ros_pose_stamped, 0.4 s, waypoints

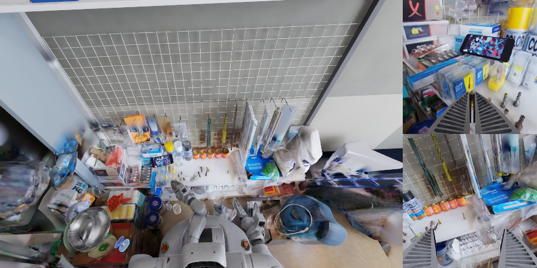R 337 -251 179, 93 2 -38, -10 -95 -28, 119. L 550 212 47, 72 60 -35, 65 -76 5, 5. Camera -51 -10 1281, 65 0 -76, -4 -100 -3
right_pose: {position: {x: 0.3372, y: -0.2511, z: 0.1792}, orientation: {x: -0.820, y: 0.121, z: -0.551, w: 0.091}}
right_gripper: {position: 0.1187}
left_pose: {position: {x: 0.5502, y: 0.2118, z: 0.0466}, orientation: {x: -0.766, y: -0.299, z: -0.540, w: 0.178}}
left_gripper: {position: 0.0055}

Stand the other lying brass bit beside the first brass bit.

left_pose: {position: {x: 0.5184, y: 0.0968, z: 0.0544}, orientation: {x: -0.815, y: -0.131, z: -0.559, w: 0.078}}
left_gripper: {position: 0.0000}
